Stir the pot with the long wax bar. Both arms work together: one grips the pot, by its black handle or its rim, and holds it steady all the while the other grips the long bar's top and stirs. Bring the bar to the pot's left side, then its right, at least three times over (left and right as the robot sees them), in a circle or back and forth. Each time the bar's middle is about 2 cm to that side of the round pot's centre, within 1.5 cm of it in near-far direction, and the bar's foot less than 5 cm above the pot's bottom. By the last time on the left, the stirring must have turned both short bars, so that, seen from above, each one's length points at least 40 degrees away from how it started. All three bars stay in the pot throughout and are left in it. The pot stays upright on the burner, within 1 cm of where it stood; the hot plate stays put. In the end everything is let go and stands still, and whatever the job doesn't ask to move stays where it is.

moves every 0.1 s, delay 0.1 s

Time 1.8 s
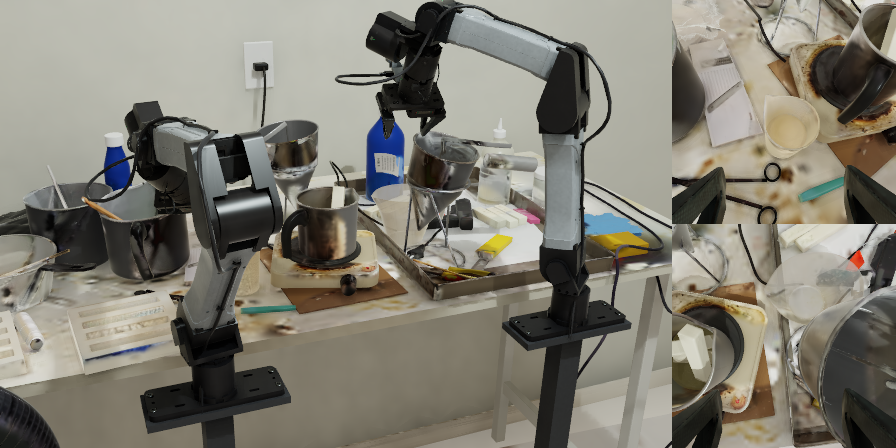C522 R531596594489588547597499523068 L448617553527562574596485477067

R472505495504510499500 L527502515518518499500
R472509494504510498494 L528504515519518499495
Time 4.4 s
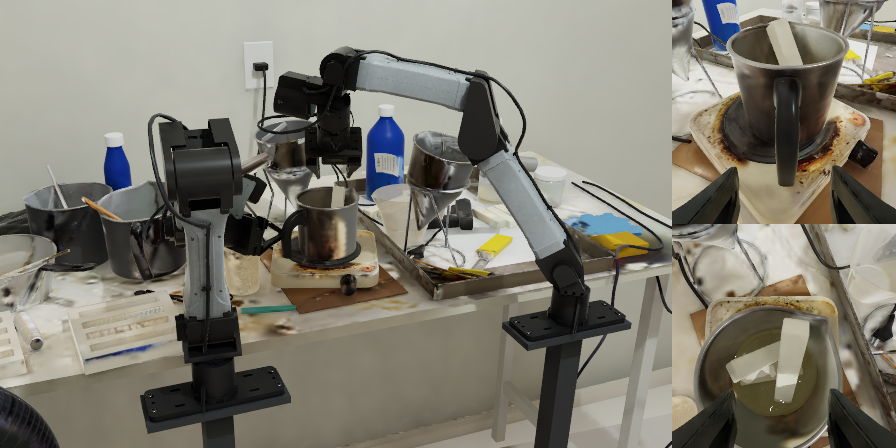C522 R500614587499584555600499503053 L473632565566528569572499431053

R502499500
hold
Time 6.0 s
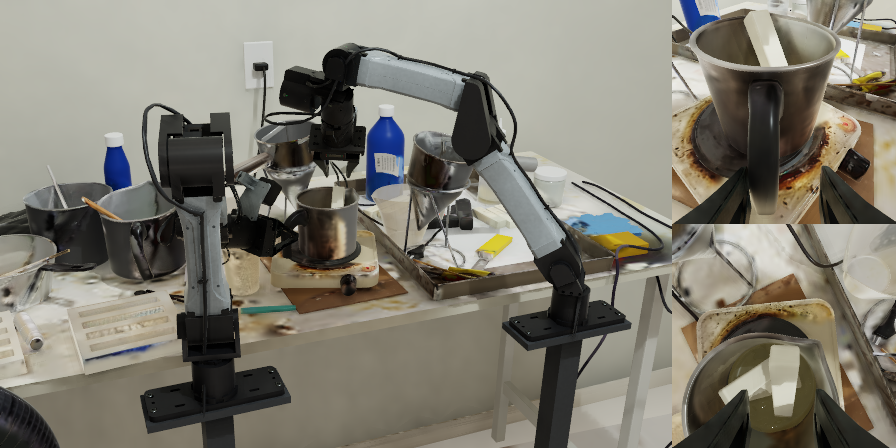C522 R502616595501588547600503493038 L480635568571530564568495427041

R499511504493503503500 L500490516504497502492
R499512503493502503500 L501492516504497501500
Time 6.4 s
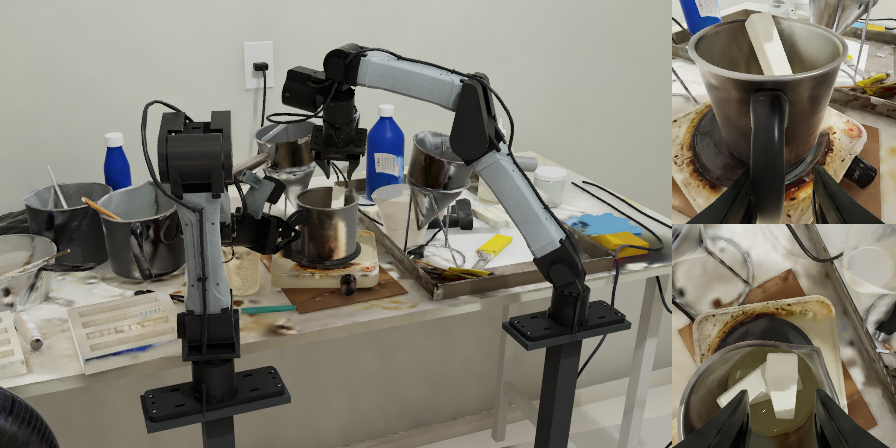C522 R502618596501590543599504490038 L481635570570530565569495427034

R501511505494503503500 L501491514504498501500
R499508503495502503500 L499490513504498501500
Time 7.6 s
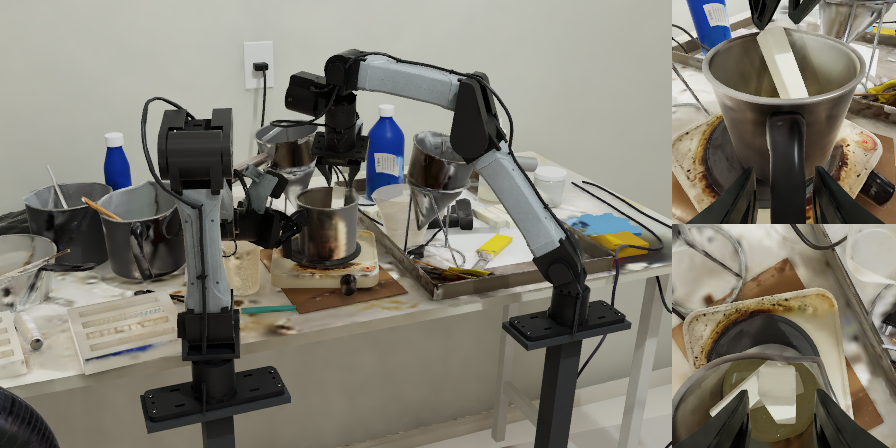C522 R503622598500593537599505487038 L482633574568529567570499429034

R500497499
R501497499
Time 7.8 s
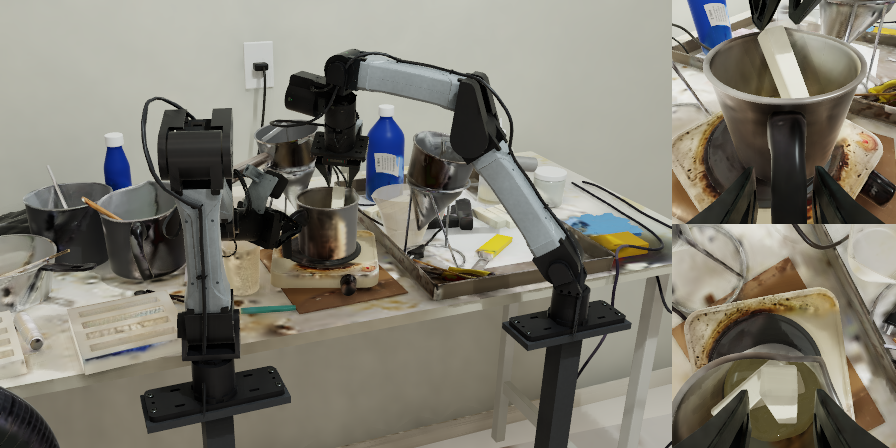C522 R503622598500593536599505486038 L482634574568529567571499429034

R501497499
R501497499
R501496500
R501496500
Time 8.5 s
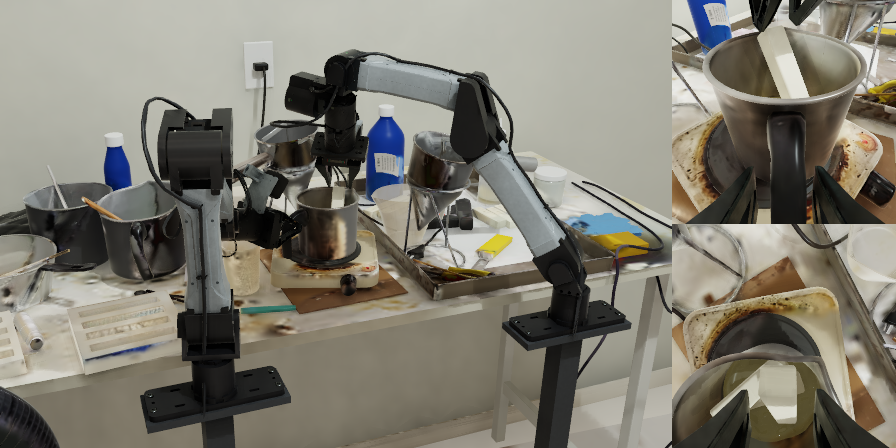C522 R503622598500593536599505486038 L482633574568528567570499429025

R497506504500498498500 L500500500500500500483
R497515503499498495500 L500500500500500500483
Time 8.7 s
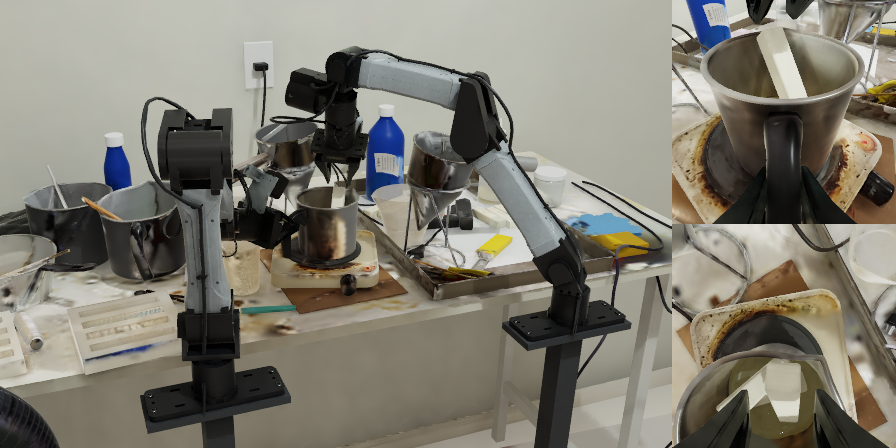C522 R502620598498593537599508486038 L482633574568528567570499429018

R498523503498498493500 L500500500500500500483
R498522503498498493500
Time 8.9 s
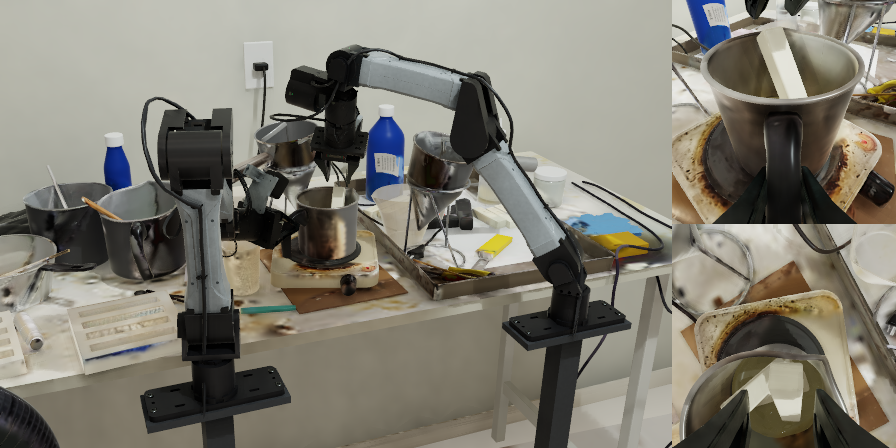C522 R502620598498593537599508486038 L482633574568528567570499429018

R498523502498498493500
R499522502498499494500
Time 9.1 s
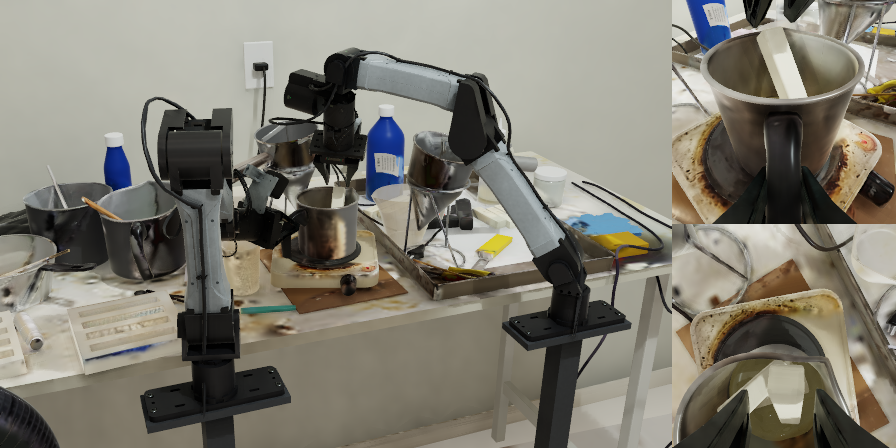C522 R502622598499593537599506486038 L482633574568528567570499429018

R500522502498499494500 L500501500
R500525502497499493500
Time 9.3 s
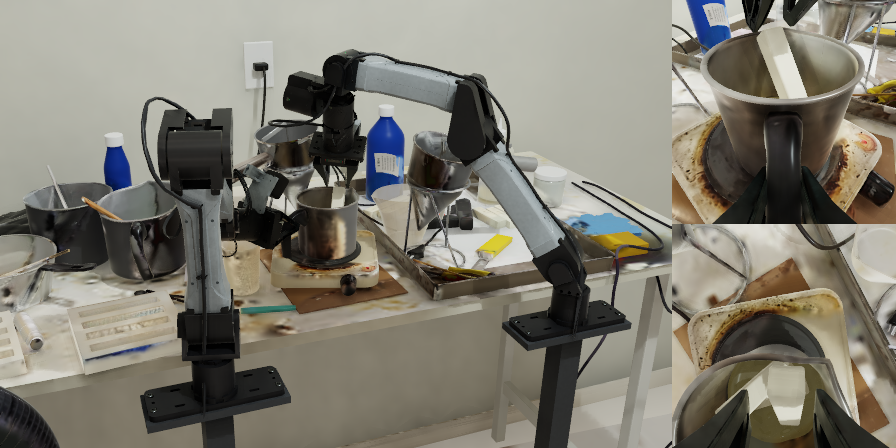C522 R502622598500593537599506486038 L482633574568528567570499429018

R500525502497500493500
R499523502498499494500
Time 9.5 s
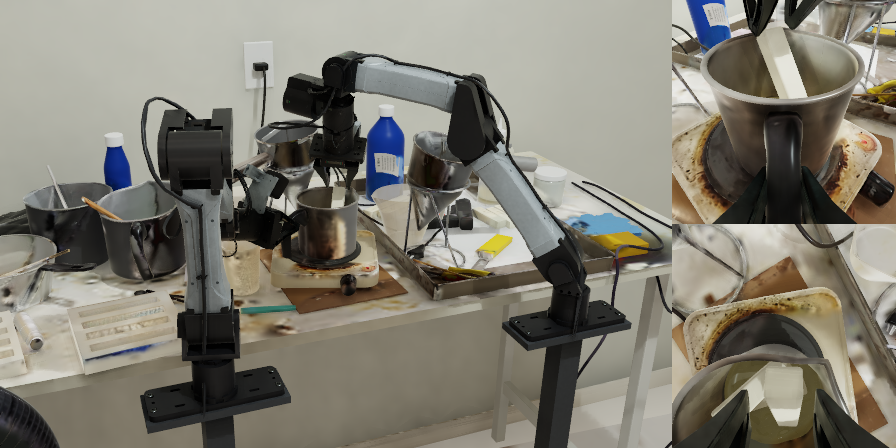C522 R502623598501593536599505486038 L482633574568528567570499429018

R499520502498499495500
R500517502498499495500
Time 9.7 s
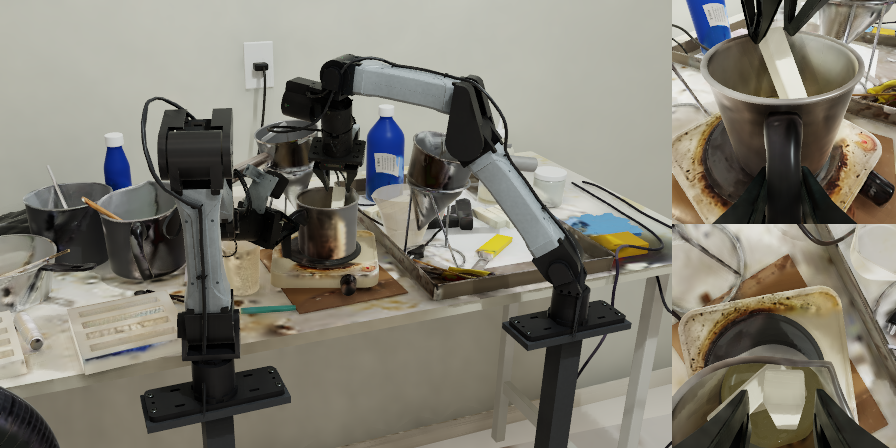C522 R502625598502593536599503486038 L482633574568528567570499429018

R499515502499499496500
R499515502499499496500
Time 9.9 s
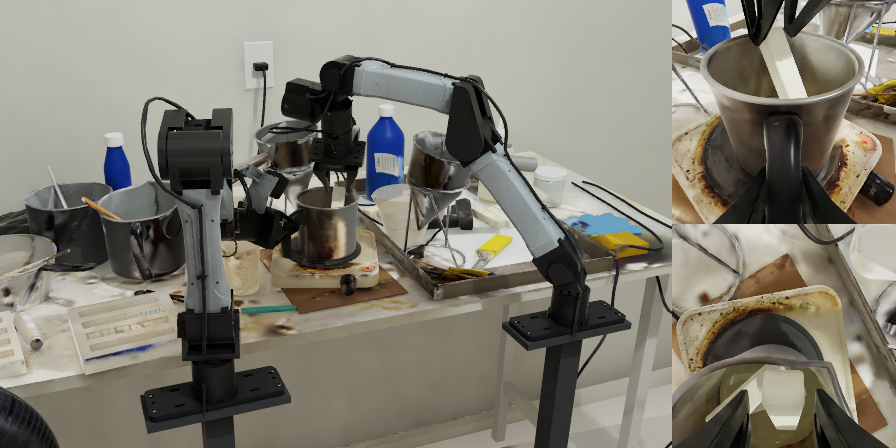C522 R502625598502593535599503486038 L482633574568528567570499429018

R499514502499500496500
R500511502499500497500
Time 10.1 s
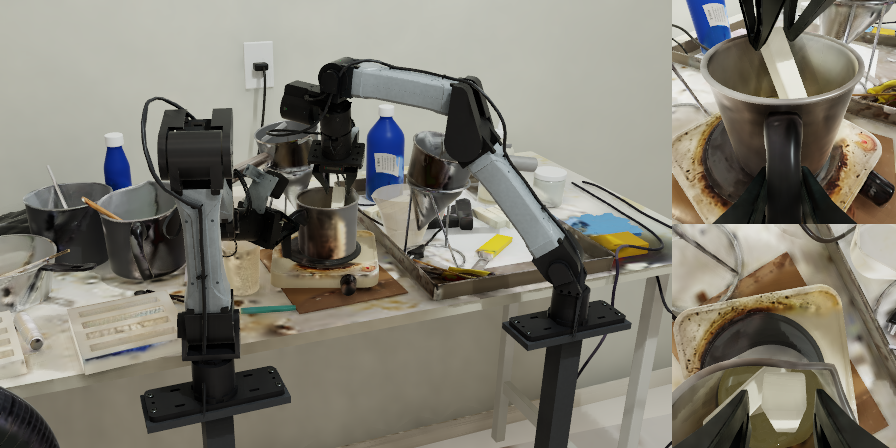C522 R502627598503594535599502486038 L482633574568528567570499429018

R500506501
R501498501
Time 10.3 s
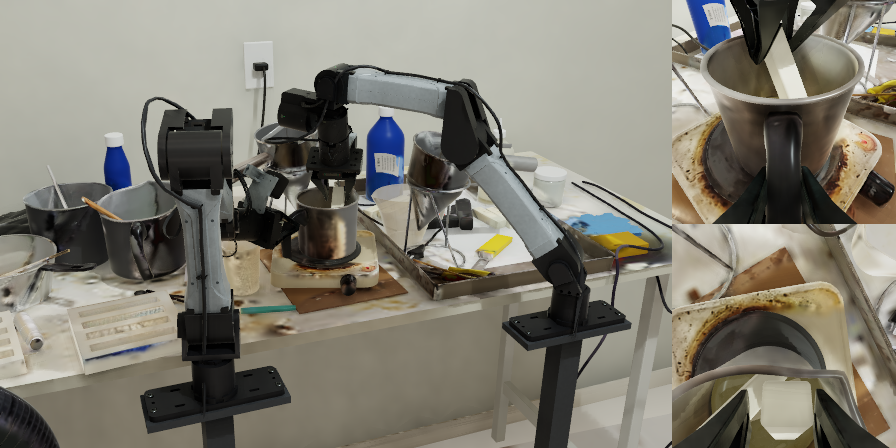C522 R502630598505594534599499486038 L482633574568528567570499429018

R501495501
R501495501
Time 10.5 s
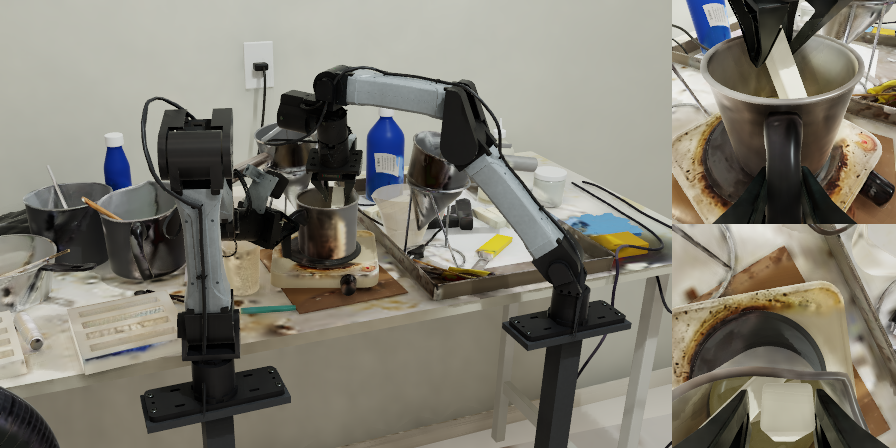C522 R502630598506594534599499486038 L482633574568528567570499429018

R501496501
R501496501
R500496500
R500496500
R500496500
R501496500
R501497500
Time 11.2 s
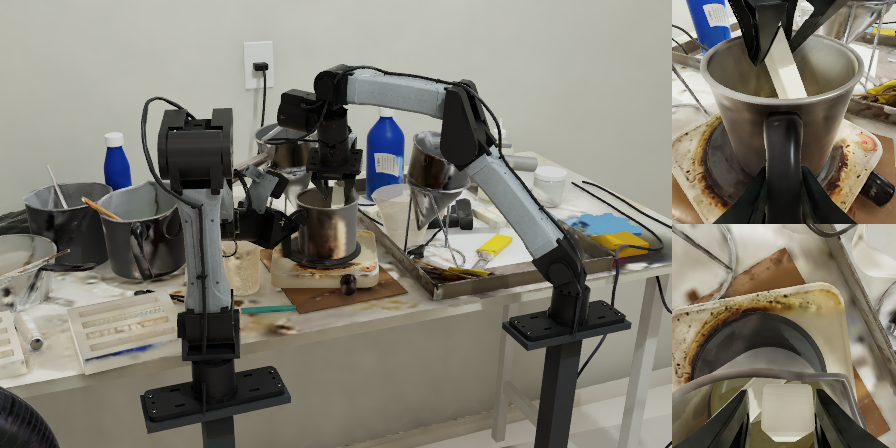C522 R502630599505594534599499486038 L482633574568528567570499429018

R501497500
R501497500500500500462
R500497500500500500462
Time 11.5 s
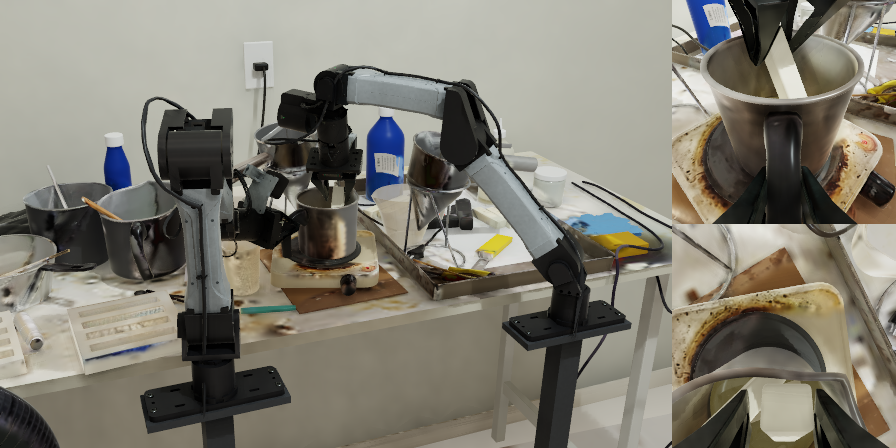C522 R502630599506594534599499486030 L482633574568528567570499429018

R500498500500500500478
R500500500500500500478
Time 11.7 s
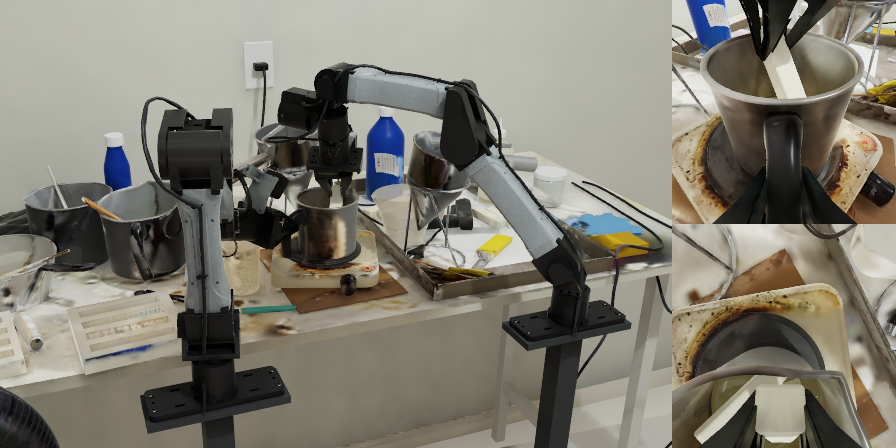C522 R502629599505594534599500486023 L482633574568528567570499429018

R501502500500500500478
R498494502506495500490
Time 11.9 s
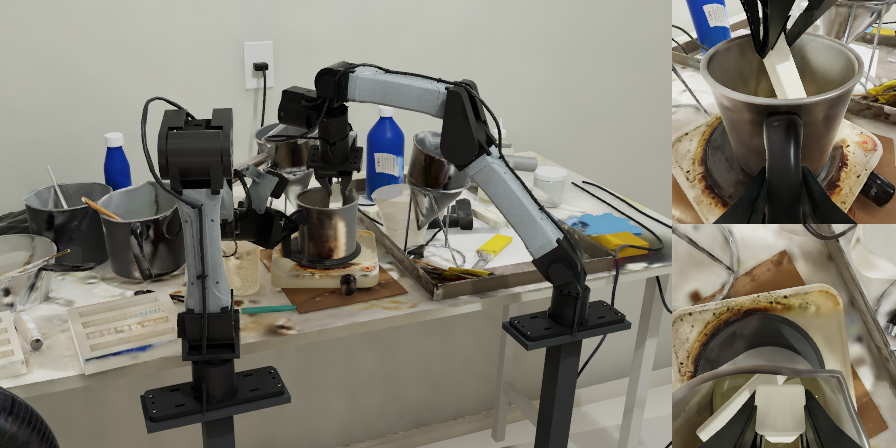C522 R502628599505594534599500486023 L482633574568528567570499429018

R495485504512490500490
R492479504516487501490
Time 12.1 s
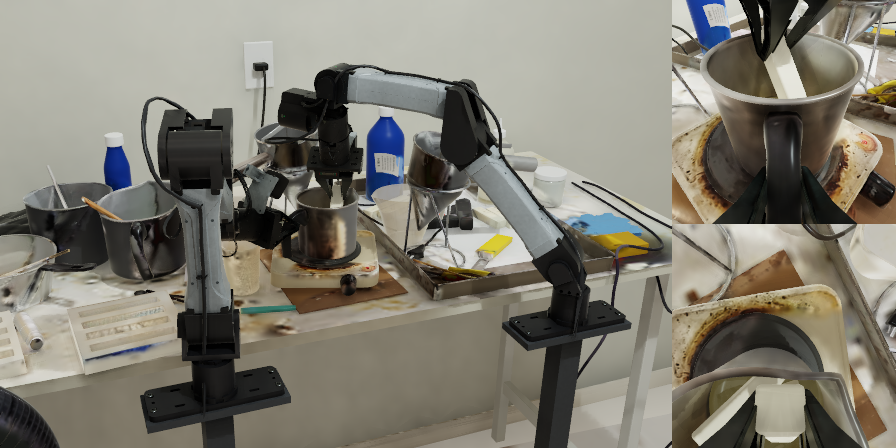C522 R502629599506594535599498488023 L482633574568528567570499429018

R490475505518486502490
R487476504519485503490
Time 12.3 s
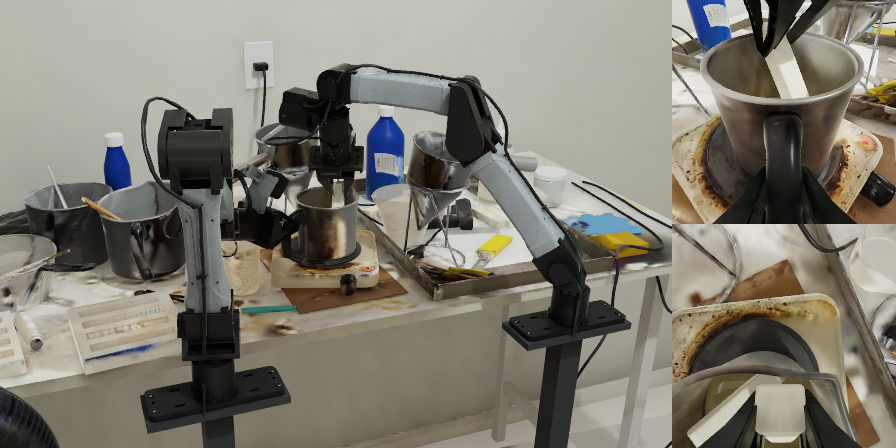C522 R502627599505591541600498494023 L482633574568528567570499429018

R484480502519483504490
R485483500518481505490
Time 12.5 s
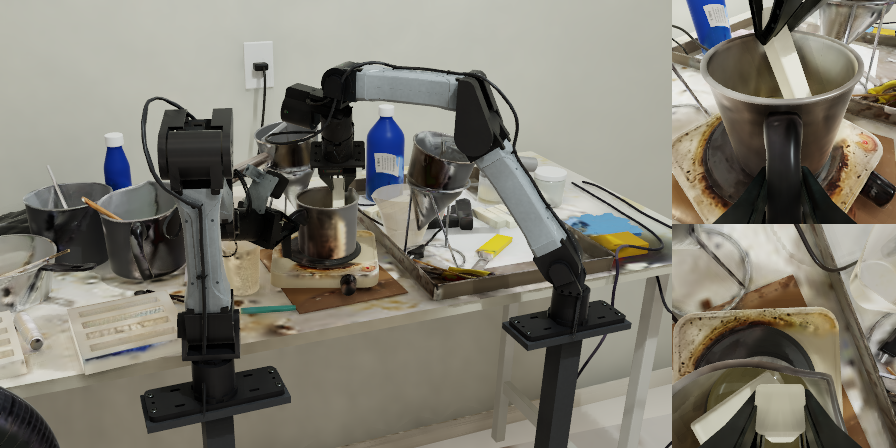C522 R502625599501587549600497503023 L482633574568528567570499429018

R485483500519479506490
R484484500517477506490
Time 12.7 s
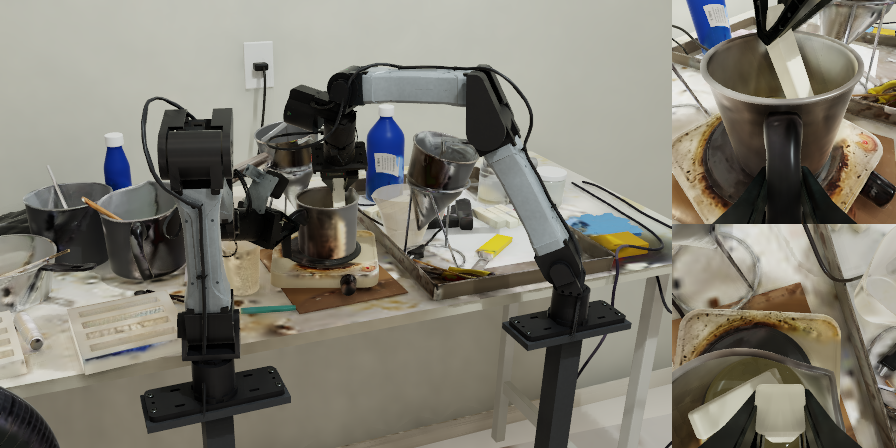C522 R502625598497585553599497511023 L482633574568528567570499429018

R484485498515474505490
R484488499511473503490
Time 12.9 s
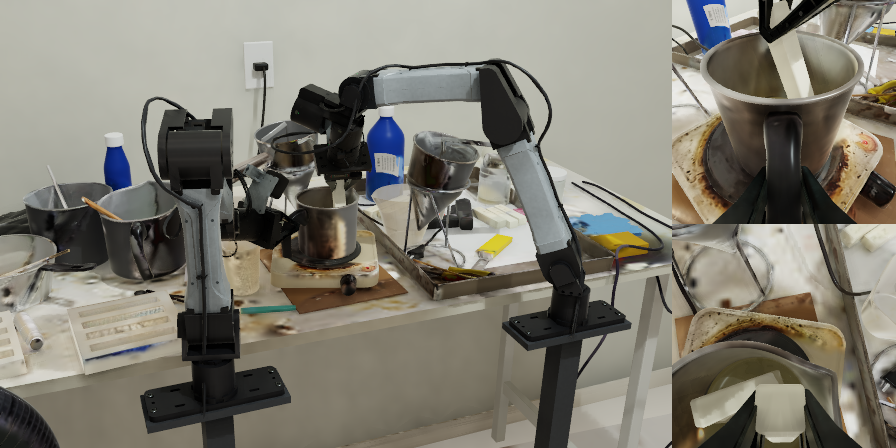C522 R502624597489582557598498521023 L482633574568528567570499429018

R485491500507472502490
R484493500505471501490
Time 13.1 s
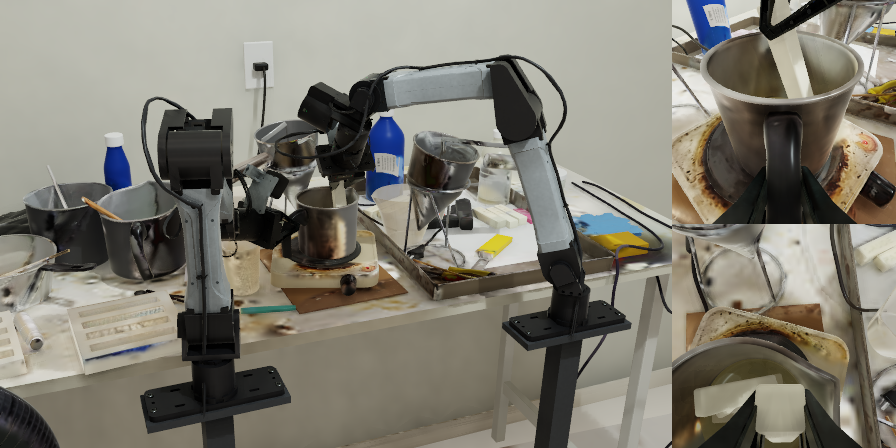C522 R501623597482579559594496533023 L482633574568528567570499429018

R483494498504470502490
R484494498505470502490
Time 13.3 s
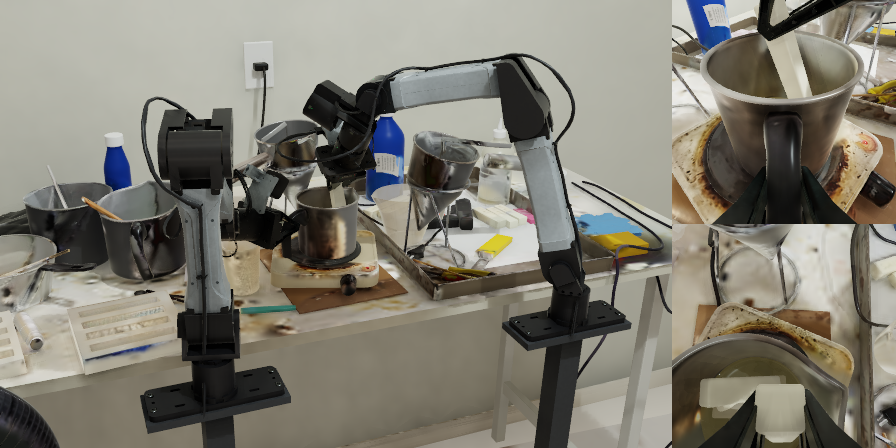C522 R500623596475578557589495545023 L482633574568528567570499429018

R485493497505470502490
R486493497505471502490
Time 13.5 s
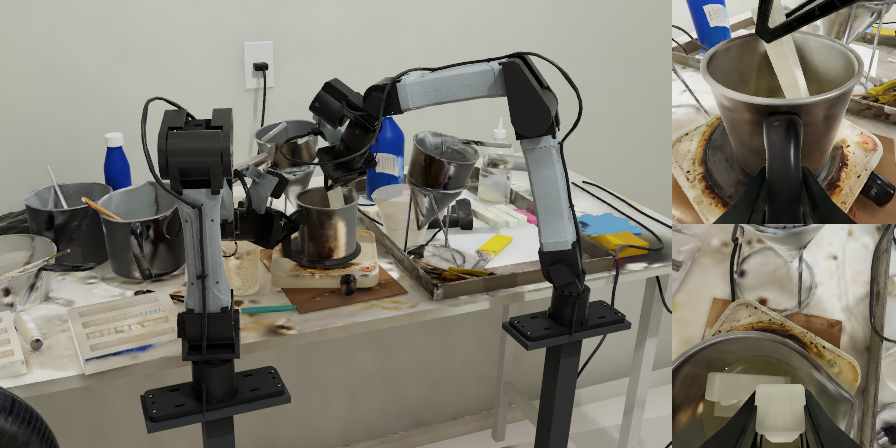C522 R499623596468578554582494557023 L482633574568528567570499429018

R488494497505471502490
R488494497506471502490
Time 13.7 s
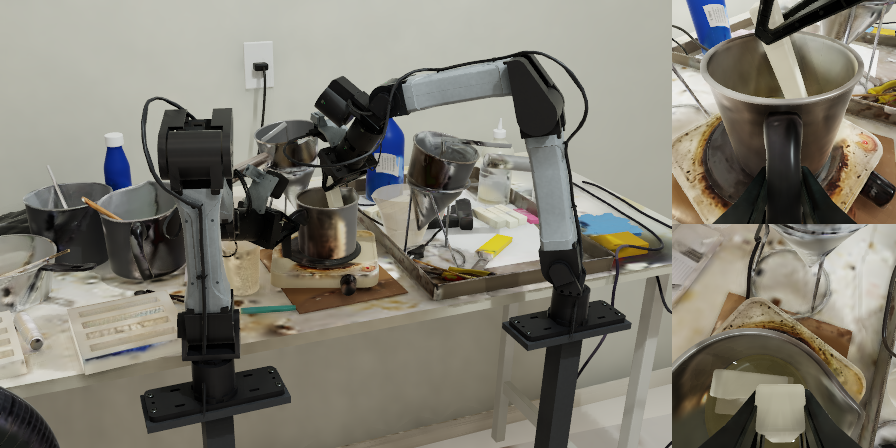C522 R498623595461577550574494567023 L482633574568528567570499429018

R489494497506470502490
R489494496506470502490
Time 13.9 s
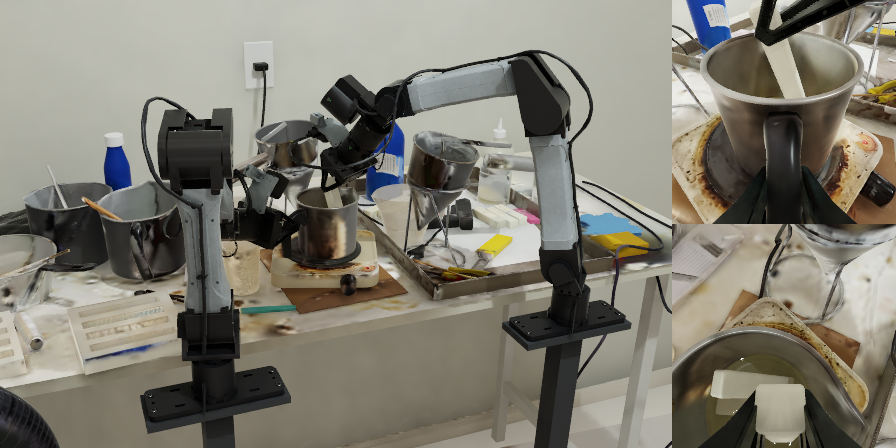C522 R497623595455577546565493576023 L482633574568528567570499429018

R490495495506471503490
R490495493506470504490
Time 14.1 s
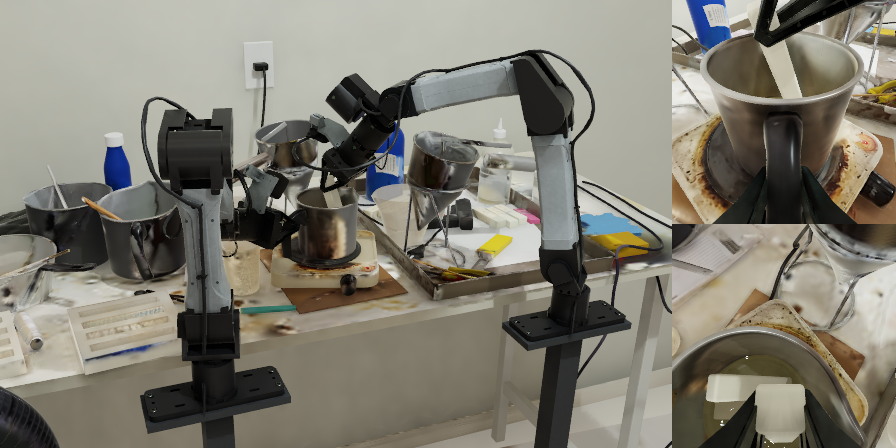C522 R496623595450576541555491583023 L482633574568528567570499429018

R490494492505470504490
R491494494505470505490
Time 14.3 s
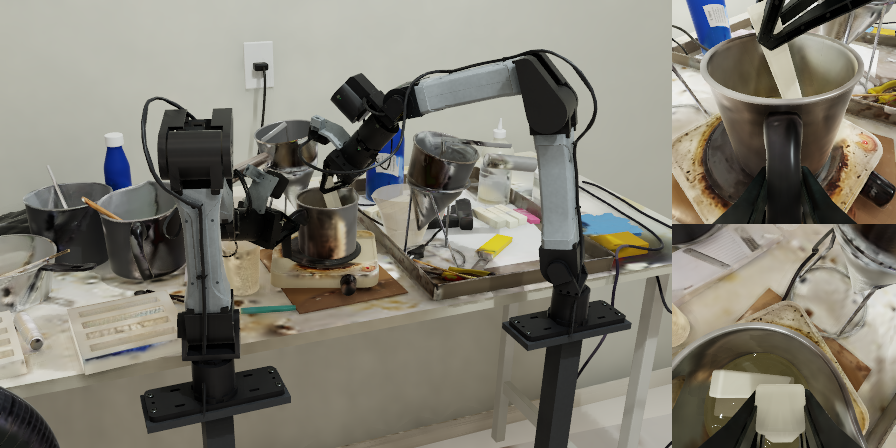C522 R496623593445576535543490590023 L482633574568528567570499429018

R491495495505470505490
R490494497505471506490
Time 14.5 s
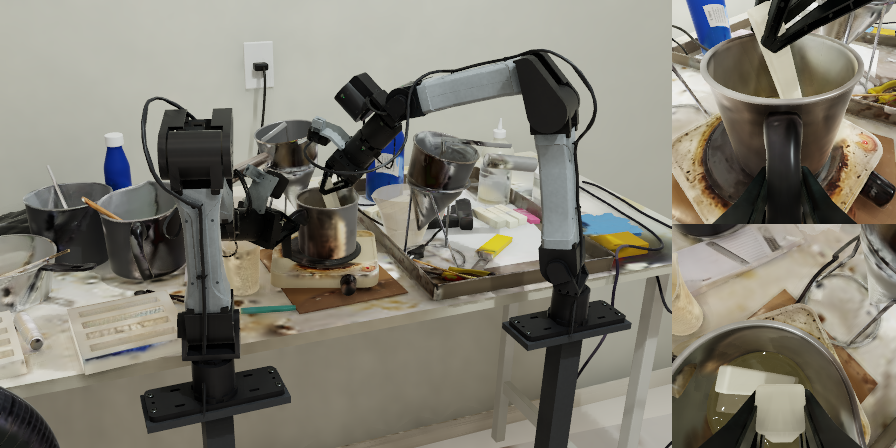C522 R495623592439575525528491596023 L482633574568528567570499429018

R489493499506472506490
R490493503506477506490
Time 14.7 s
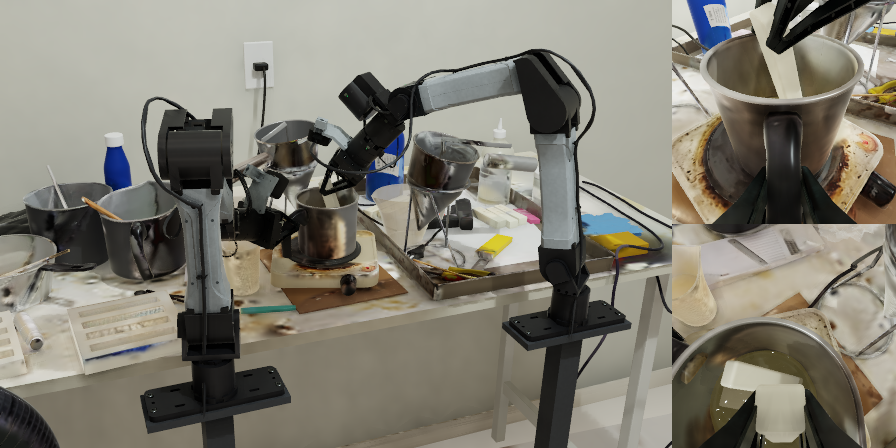C522 R496623591437575519519491598023 L482633574568528567570499429018

R491494507505483506490
R492488512506497507490
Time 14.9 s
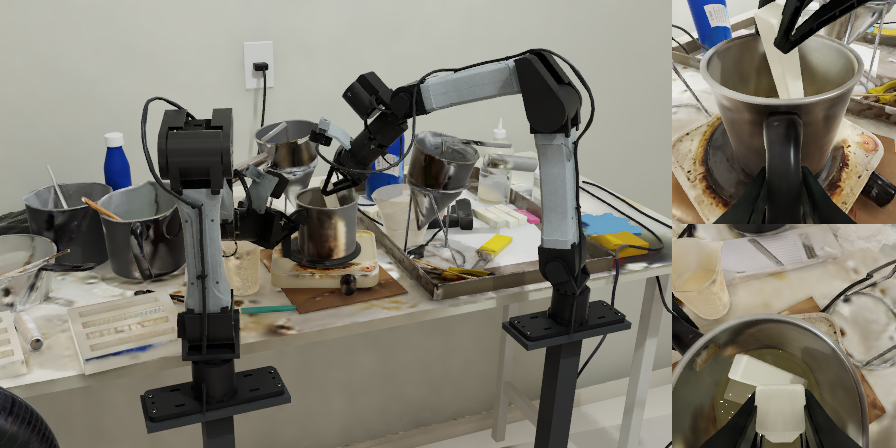C522 R496623591434574513509491599023 L482633574568528567571499429018

R493482515507509509490
R496473516509518512490
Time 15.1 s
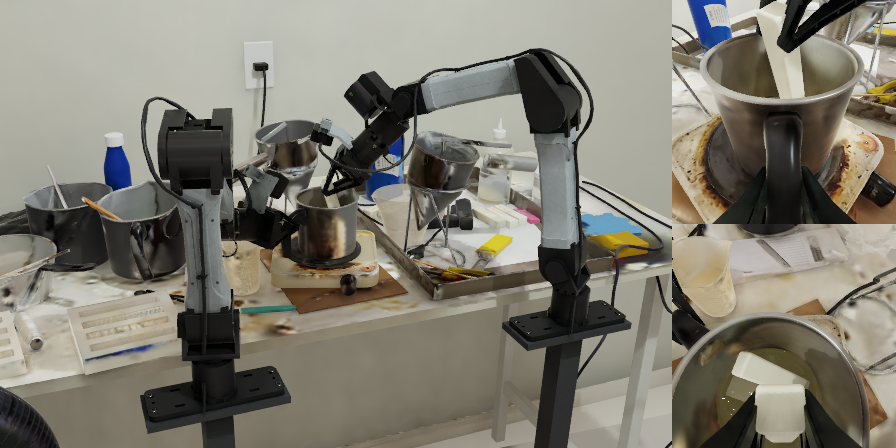C522 R496623591434574511507492599023 L482633574568528567571499429018

R499464515510524516490
R503462512509525519490
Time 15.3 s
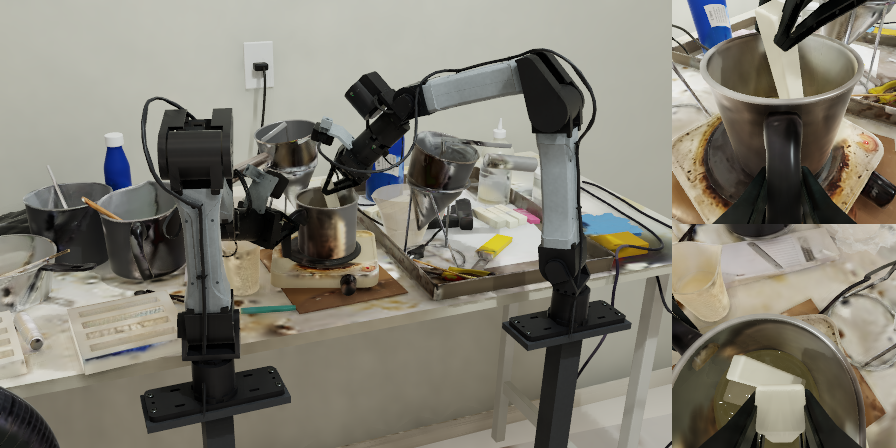C522 R496622591433572516514491599023 L482633574568528567571499429018

R506466508507525521490
R507476505504524520490
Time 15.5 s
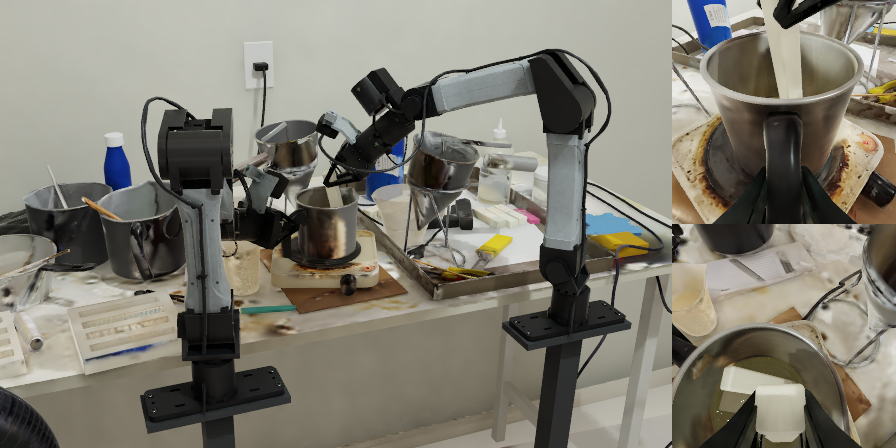C522 R498618592431567527525488596023 L482633574568528567571499429018

R507484504502522518490
R504487505501517515490
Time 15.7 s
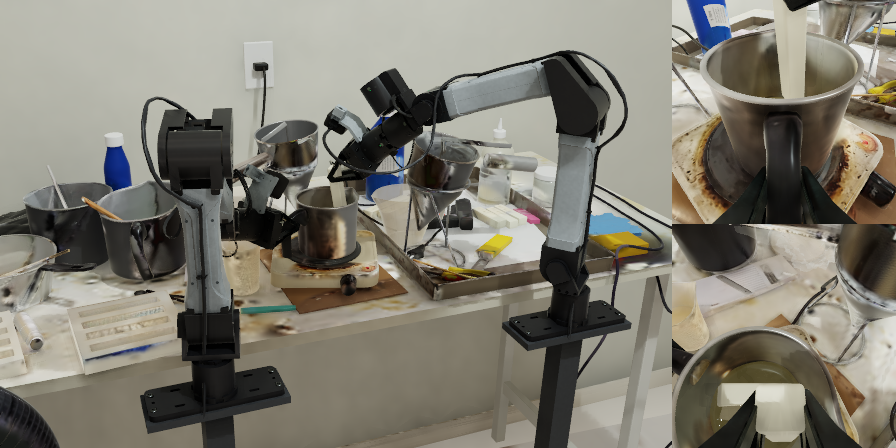C522 R500616591430562535536489593023 L482633574568528567570499429018

R501491504500511512490
R499494503500507509490
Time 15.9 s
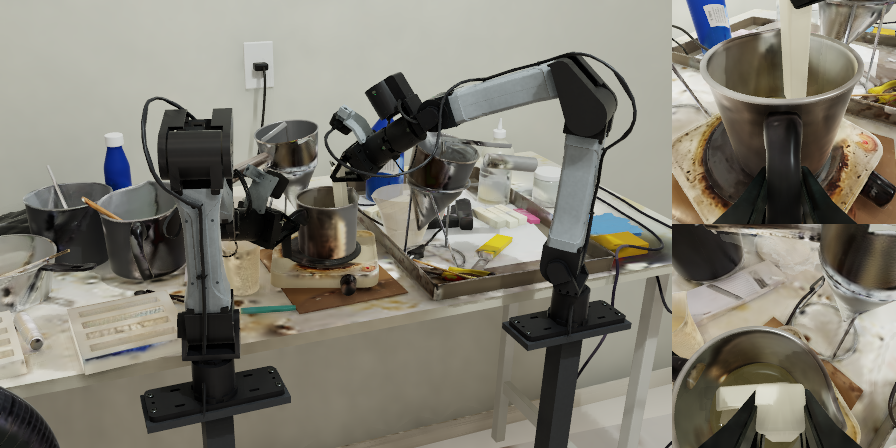C522 R501616592430559540544491590023 L482633574568528567570499429018

R499497501500505507490
R499499499500504506490
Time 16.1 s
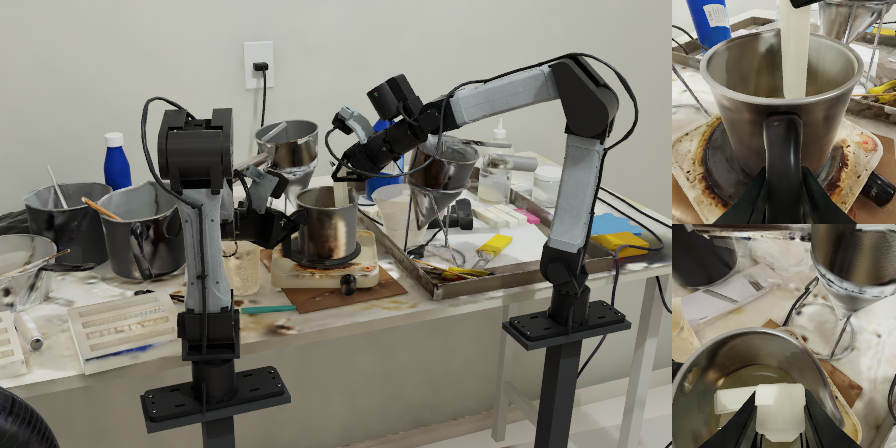C522 R501616592430558542547492588023 L482633574568528567570499429018

R500500498500503505490
R499500498500502505490
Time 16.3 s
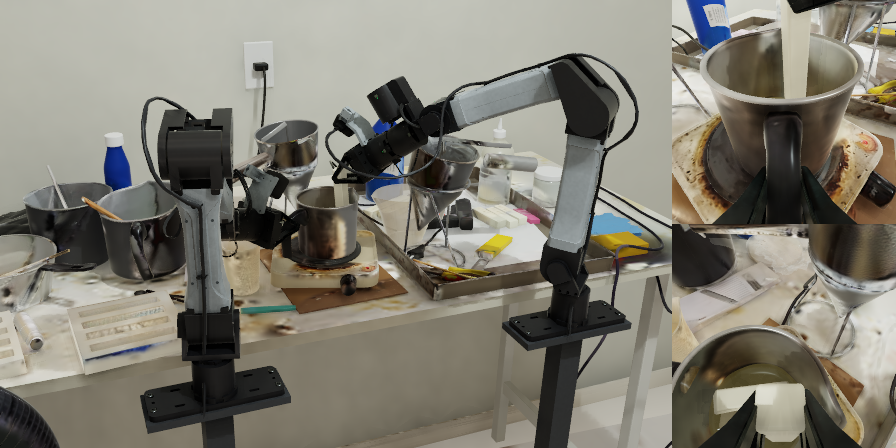C522 R502617592430558543548493588023 L482633574568528567570499429018

R499498499501502505490
R498496499501501504490
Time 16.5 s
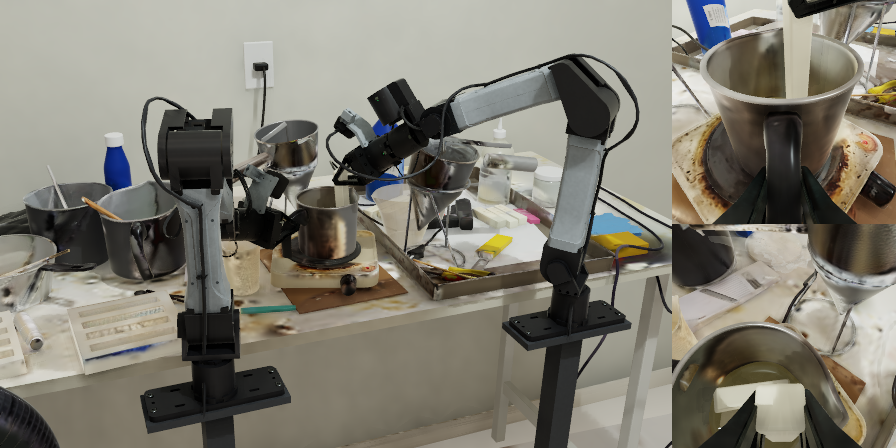C522 R502618592430558543549494587023 L482633574568528567570499429018

R498495499501501504490
R498494499501501504490
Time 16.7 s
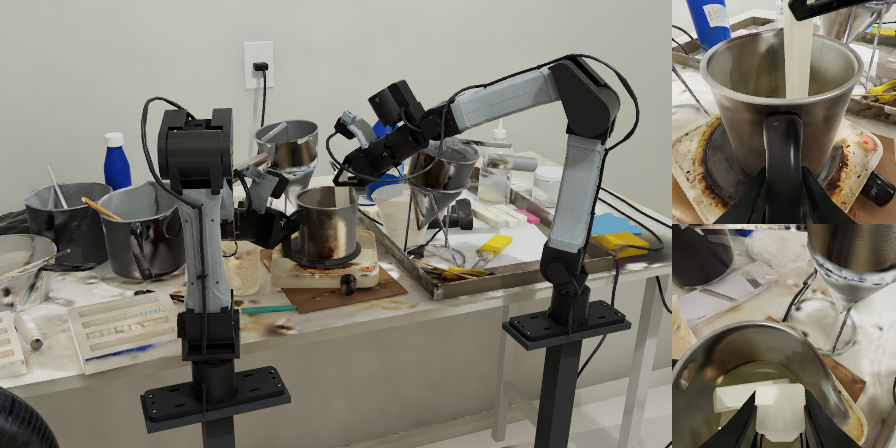C522 R502618592430558543549494587023 L482633574568528567570499429018

R498494499501501504490
R498494499501501504490
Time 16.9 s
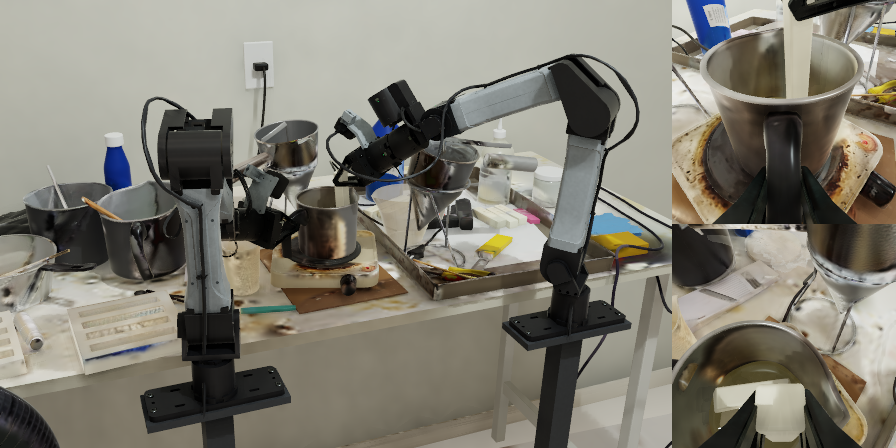C522 R502618592430558543549494587023 L482633574568528567570499429018

R497494499501500504490
R497495499501500503490
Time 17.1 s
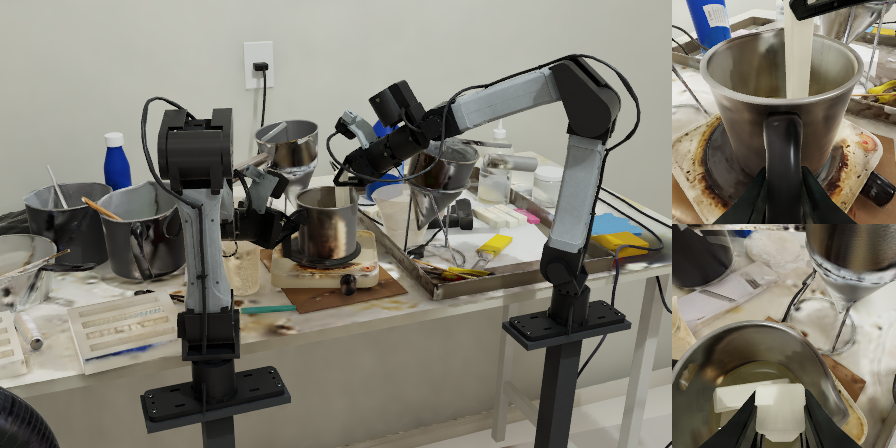C522 R502618592430557544550495587023 L482633574568528567570499429018

R497495500501500503490
R497495500
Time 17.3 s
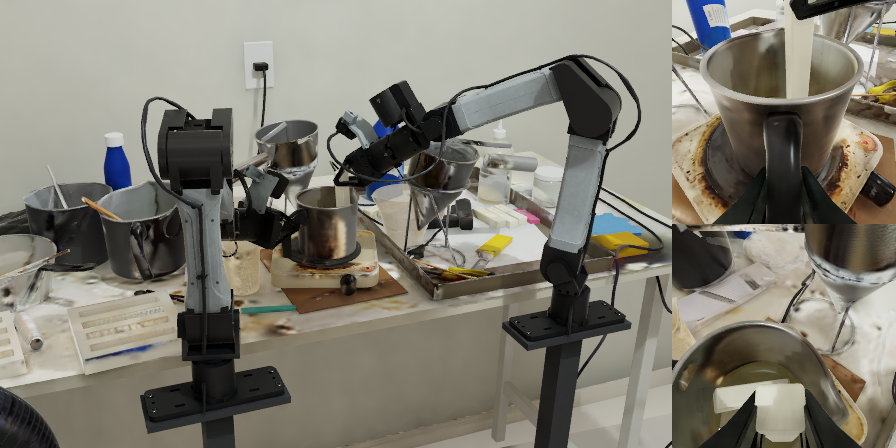C522 R502618592430557544550495586023 L482633574568528567570499429018

R497495499
R497496499
